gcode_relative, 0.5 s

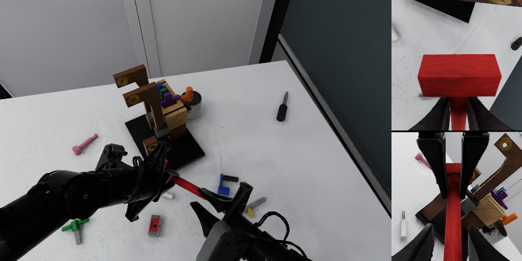R 243 -90 174, 80 55 -23, 54 -52 66, 28. L 299 -34 174, 35 -57 -74, 54 -53 66, 15. Camera 81 -54 646, 57 -9 -81, -16 -99 0

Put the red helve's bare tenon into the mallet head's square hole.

T1 G91 G1 X-15.2 Y0.1 Z6.4 A1.5 B1.5 C1.8 S28.8
T2 G91 G1 X-1.9 Y34.7 Z4.4 A3.5 B-10.8 C-1.9 S0.0
